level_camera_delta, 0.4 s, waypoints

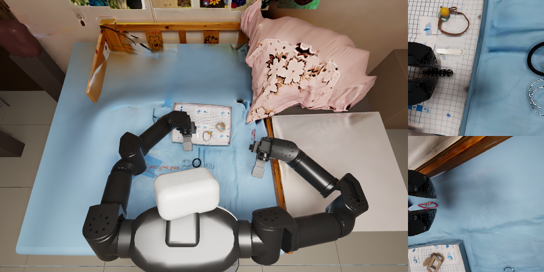R 272 1120 423, 4 94 34, -96 -6 26, 16. L -71 1247 574, 6 97 25, -99 8 -6, 12. Camera 1320, 1 91 40, 100 -1 0

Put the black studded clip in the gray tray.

R500500500500500500501 L500501500500500500514
